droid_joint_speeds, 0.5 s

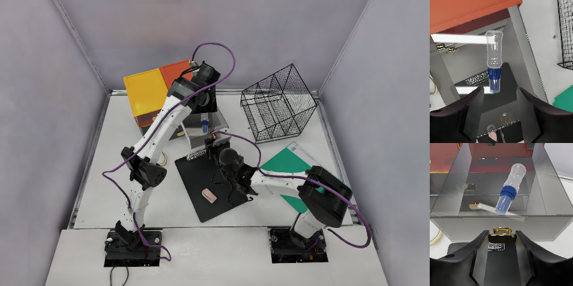R joints 55 91 46 39 34 4, 330 11 203, 93 36 -10, 36 -93 0, 35. L joints -37 127 150 -78 -19 -35, 418 35 279, 64 -6 -77, 3 -99 10, 41. Camera -162 9 970, 53 -1 -85, -2 -100 0

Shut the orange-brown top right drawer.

[0.00, 0.00, 0.00, 0.00, 0.00, 0.00, 1.00, -0.01, -0.01, 0.00, 0.00, 0.00, -0.02, 0.54]
